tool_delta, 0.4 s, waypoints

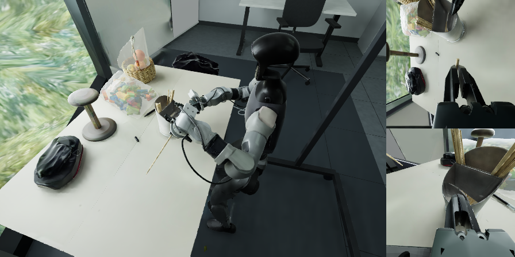R -61 639 705, -91 23 -35, -36 0 93, 0. L -66 544 510, -26 77 59, 83 49 -27, 3. Camera 757, 0 72 69, 100 0 0

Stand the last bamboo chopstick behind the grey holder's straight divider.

R493501500500497501500 L599435489513543463497
